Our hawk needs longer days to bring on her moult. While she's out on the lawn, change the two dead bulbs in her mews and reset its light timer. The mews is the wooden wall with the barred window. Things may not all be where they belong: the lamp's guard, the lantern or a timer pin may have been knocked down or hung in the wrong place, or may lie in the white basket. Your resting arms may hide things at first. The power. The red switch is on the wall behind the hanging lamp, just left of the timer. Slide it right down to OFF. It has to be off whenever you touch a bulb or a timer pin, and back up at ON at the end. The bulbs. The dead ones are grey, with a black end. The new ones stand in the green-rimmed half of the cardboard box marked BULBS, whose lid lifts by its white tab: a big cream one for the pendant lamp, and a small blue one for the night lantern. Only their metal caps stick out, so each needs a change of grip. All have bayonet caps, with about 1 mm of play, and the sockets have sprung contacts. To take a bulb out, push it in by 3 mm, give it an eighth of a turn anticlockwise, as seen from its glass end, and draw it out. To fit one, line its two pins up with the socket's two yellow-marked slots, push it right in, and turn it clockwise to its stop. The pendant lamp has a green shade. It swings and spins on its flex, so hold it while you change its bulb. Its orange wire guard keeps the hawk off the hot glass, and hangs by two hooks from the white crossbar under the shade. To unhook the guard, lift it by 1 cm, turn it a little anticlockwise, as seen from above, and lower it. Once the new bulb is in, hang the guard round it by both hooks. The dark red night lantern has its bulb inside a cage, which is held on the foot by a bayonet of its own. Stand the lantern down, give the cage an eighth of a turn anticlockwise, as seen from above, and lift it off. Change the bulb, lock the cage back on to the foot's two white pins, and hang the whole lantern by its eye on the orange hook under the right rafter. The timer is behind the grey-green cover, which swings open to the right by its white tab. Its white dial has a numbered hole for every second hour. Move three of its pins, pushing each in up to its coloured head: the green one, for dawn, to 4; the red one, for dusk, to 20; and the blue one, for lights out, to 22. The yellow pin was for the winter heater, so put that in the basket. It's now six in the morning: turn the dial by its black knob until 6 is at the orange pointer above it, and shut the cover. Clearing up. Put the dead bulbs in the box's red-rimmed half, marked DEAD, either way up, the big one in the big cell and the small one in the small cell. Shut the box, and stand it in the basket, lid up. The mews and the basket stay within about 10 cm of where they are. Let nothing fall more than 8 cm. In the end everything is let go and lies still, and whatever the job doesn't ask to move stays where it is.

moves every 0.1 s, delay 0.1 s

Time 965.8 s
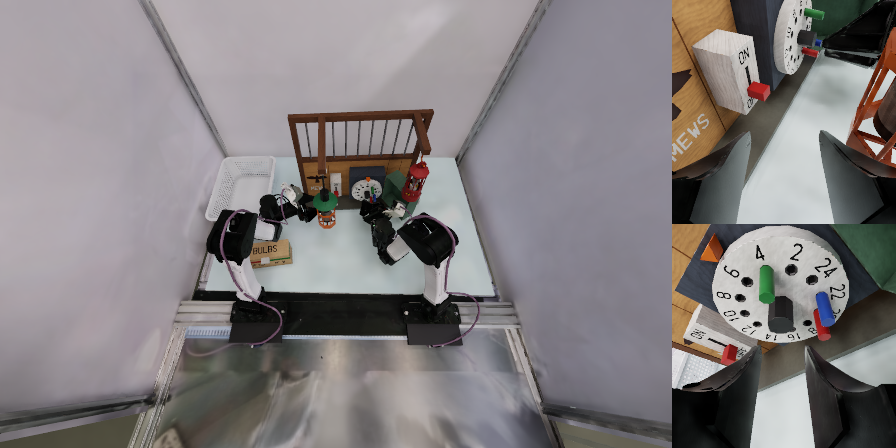C559 R527709400500500600570571500030 L478703396590499543543500410060

R518490464497496463476
R519490462497496457500
R522498464495496454500
R526509464493496452500
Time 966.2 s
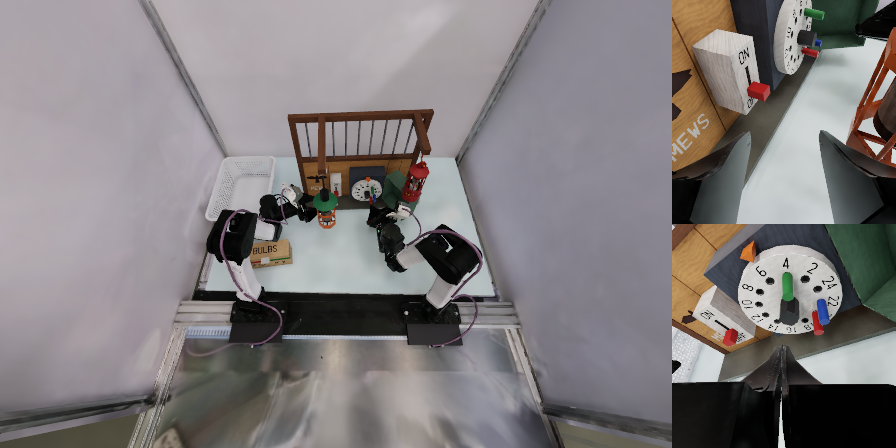C559 R531700389496498600585552505000 L478703396590499543543500410060

R535514468493494455500
R541515472494491458500
R549516479494486465500
R554516485495482471500
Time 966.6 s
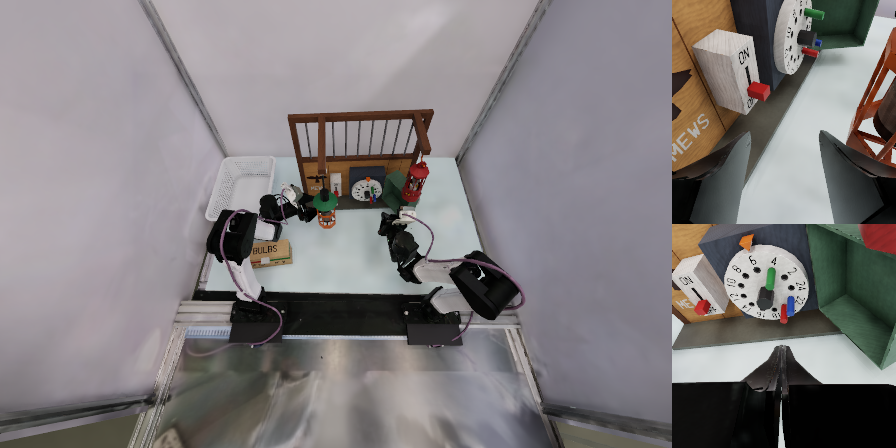C559 R541696378492500600597521508000 L478703396590499543543500410060

R557518490494476478500
R552522491493469483500
R541526497490461489500
R531525500489453495500
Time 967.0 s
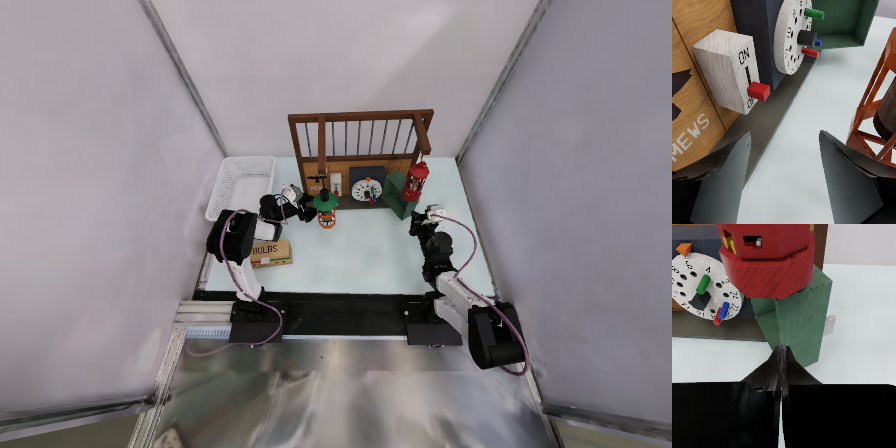C559 R567692377487498599599502513000 L478703396590499543543500410060

R526520510489447502500
R527502522494443508500
R523487530499443511500
R517485531501445512500
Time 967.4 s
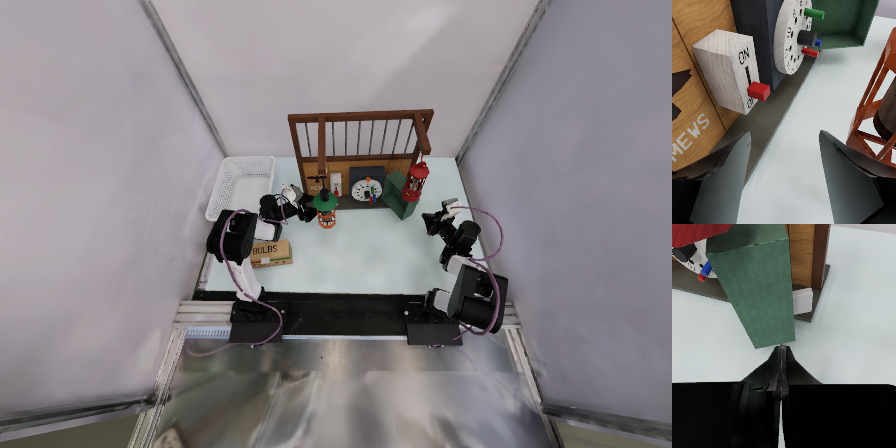C559 R579701382459512591591508540000 L478703396590499543543500410060

R503485525503454510500
R488492514500465509500
R479499507498477508500
R479503511497485506500
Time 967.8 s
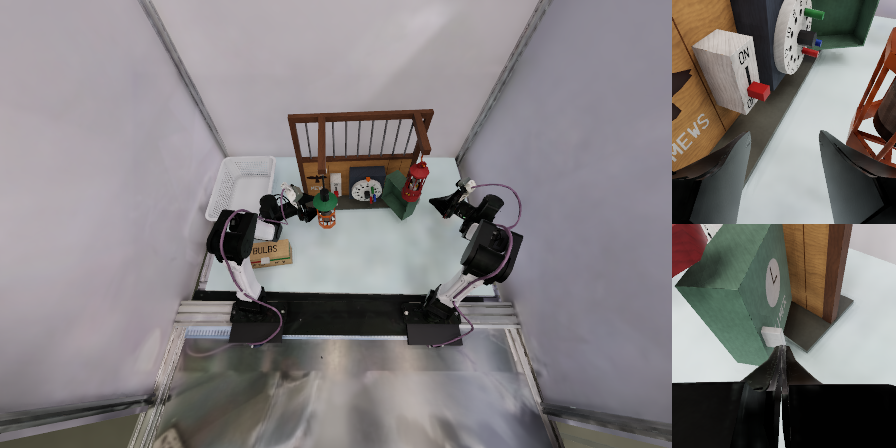C559 R585697394429505570570511570000 L478703396590499543543500410060

R479504516496491505500
R483502521497494504500
R491500517498497503500
R498501513498499502500
